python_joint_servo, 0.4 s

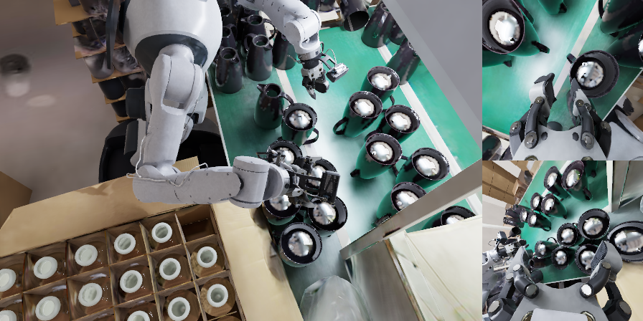R joints -110 -36 157 -112 5 20 78, 357 -517 389, 78 21 -58, -21 -79 -57, 121. L joints 16 -84 -23 -83 32 14 -73, 465 -122 251, 31 -41 -86, -80 -60 0, 27. Camera 129 -823 1147, 4 45 -89, 100 -8 0
right.servo_j([-1.919, -0.635, 2.743, -1.949, 0.079, 0.354, 1.369])
right.gripper.move(0.121)
left.servo_j([0.274, -1.469, -0.405, -1.446, 0.550, 0.238, -1.271])
left.gripper.move(0.027)

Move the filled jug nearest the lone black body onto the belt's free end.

right.servo_j([-1.992, -0.617, 2.774, -1.950, 0.132, 0.349, 1.320])
left.servo_j([0.234, -1.517, -0.336, -1.361, 0.498, 0.224, -1.216])
left.gripper.move(0.026)
